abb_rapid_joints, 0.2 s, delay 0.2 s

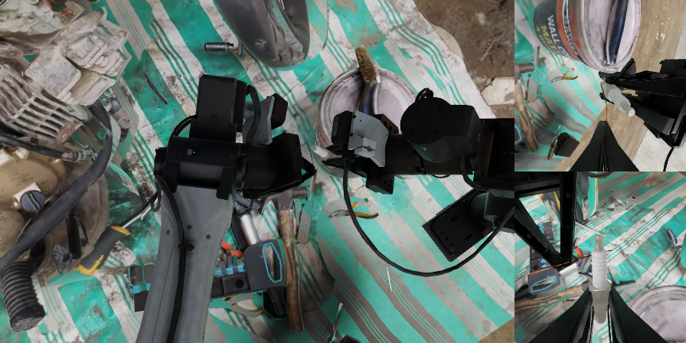R joints 40 57 35 -18 -5 -4, 229 -98 275, 53 56 -64, 72 -69 -1, 16. L joints -41 109 92 -58 46 -23, 232 -49 298, -33 -67 -67, -26 -62 74, 1. Camera 177 77 862, 16 -11 -98, -56 -83 0
T_ROB_R: MoveAbsJ [39.7,56.6,34.7,-17.9,-5.2,-3.9], vmax, fine, tool0;
T_ROB_R: g_MoveTo 16.5;
T_ROB_L: MoveAbsJ [-40.8,109.4,92.5,-57.9,46.1,-22.9], vmax, fine, tool0;
T_ROB_L: g_MoveTo 0.7;

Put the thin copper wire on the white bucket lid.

T_ROB_R: g_MoveTo 0.0;
T_ROB_L: MoveAbsJ [-42.8,109.6,94.8,-58.3,45.5,-25.3], vmax, fine, tool0;
T_ROB_L: g_MoveTo 0.0;
